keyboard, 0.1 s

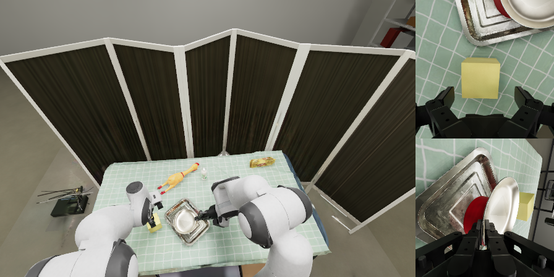R -62 1092 428, -79 61 -5, -60 -79 -12, 4. L -316 1039 411, 0 100 0, 51 0 -86, 85. Camera 1161, 0 71 70, 100 0 0

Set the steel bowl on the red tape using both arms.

R> x4 L> f1 x1
